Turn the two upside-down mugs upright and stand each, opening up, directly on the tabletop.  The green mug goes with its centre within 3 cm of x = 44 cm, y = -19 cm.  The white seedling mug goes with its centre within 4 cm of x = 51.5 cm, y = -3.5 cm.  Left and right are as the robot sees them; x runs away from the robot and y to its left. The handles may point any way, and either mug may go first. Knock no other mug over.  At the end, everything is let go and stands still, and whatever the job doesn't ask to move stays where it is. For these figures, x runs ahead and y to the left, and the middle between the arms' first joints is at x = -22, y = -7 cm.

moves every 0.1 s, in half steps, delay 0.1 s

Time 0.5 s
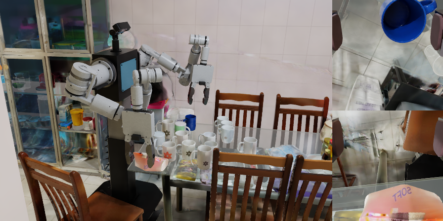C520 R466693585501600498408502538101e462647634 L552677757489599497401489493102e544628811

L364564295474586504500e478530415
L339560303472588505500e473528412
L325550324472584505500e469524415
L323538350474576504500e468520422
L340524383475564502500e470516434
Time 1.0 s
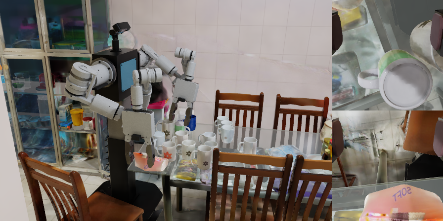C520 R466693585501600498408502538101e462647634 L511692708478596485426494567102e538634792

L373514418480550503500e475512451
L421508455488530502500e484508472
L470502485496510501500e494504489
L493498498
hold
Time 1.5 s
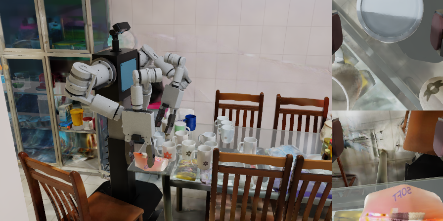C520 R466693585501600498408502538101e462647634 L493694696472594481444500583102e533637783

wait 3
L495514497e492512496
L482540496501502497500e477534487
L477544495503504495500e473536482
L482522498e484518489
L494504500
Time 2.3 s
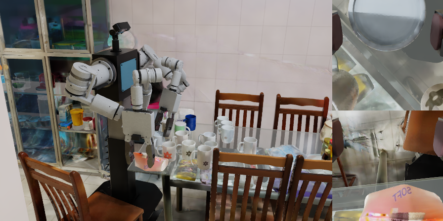C520 R466693585501600498408502538101e462647634 L490701696474595483445500584102e530641781

hold
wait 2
R504500501509498495500 L499506498
R506500500515496489500 L497512497
R513500496522494484500 L494518496
R521500495530492482500 L494522496e479528494
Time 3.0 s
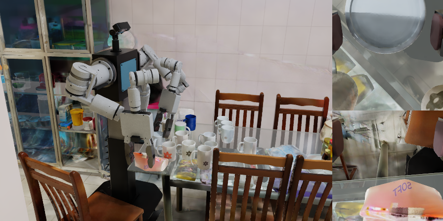C520 R468693585508599509406505535101e463645627 L490703695474595483446501584102e529643781

R525498494531494479500e502486411 L492524496e475534494
R527498493529494480500e494490418 L487524494501500504500
R525500492528492482500 L492520496
R525500494526494483500 L497514497
R513500496516498490500 L497506499e484518497
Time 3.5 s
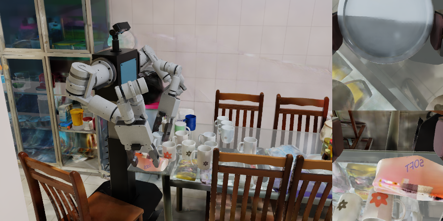C520 R474694584522592533406512531101e463642610 L488708694473595484446499584102e526647780

R516500497516496490500 Le484518495
R524500496522492484500
R528500495526492483500 L499500498498500501460
R526500496526494483500 L500500500498500501460
R526500496526494483500e479494444 L500500500500500500460
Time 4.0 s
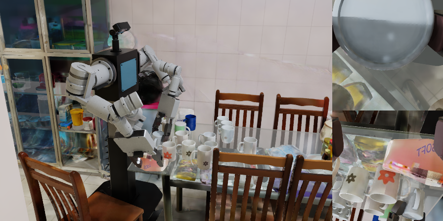C520 R481694584531578554406519528101e460638596 L488709694473595483446500584074e523650779

R526502496528494482500 L500500500500500500460
R526502496528492482500 L500500500500500500460e490510495
R526500496528492482500 L500500500500500500460e488510496
R514500497516496490500
R514500497516496490500e485482461
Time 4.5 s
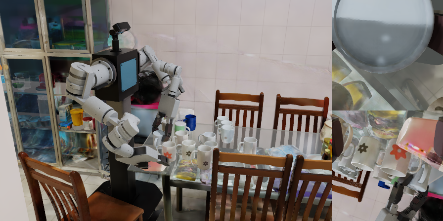C520 R487694582538559571408527527101e453636581 L488709694473595483446499584075e522651779

R524500496524494484500e469478439
R526496496531492479500
R522498497531490479500
R513498496524492484500
R503498497519496487500
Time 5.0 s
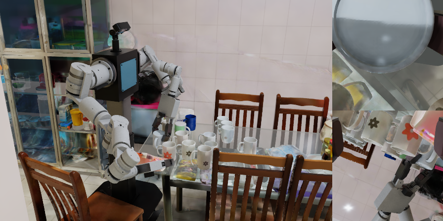C520 R493694582539534585410535527101e442633566 L488709694473595483446500584075e522650778

R501496497511498494500 L500492500
R497490497e492480484 L500484500
R503482497e516474499 L500470500
R515468499 L500458500
R512466498 L501438497
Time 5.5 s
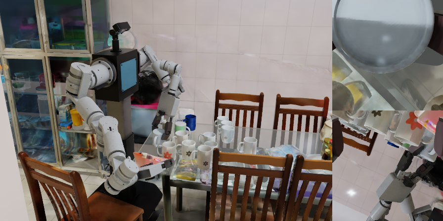C520 R494691581540529587411536528101e435630559 L487703694473595483446499584075e523647776

R511460496 L501426497
R511456496 L501418496
R513454496 L501416497e533428485
R511462496 L501430497e537428496
R509470497 L508444499
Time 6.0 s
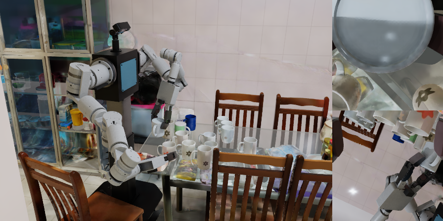C520 R497681580540529587411536529101e439626560 L487684694473595483446499584075e527636771

R506484498 L504470499
L501490497e507486502
Le506492504
hold
hold
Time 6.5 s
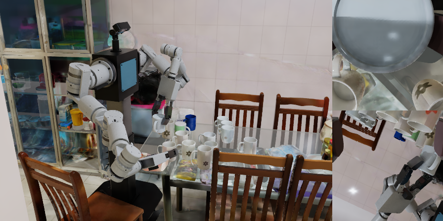C520 R498679580540529587411536528101e440625560 L488680694473595483446500584075e530630771

hold
R499500503e503500503
R500500513503498501500e503502501
R504500526506494504500e500502500
R506498536508490506500e495502497
R506496549511488507500e494502496
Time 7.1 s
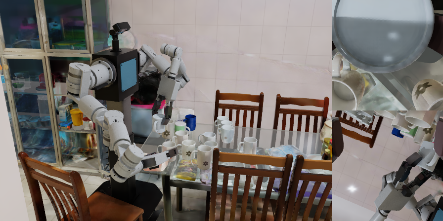C520 R498678585535527590409532526101e440625560 L488680694473595483446500584075e530630771

R505494559513486508500e495504497
R507490565511482509500e492506496
R506486574511480507500e492506496
R505482578508478506500e496508499
R505482578504476507500e492506494
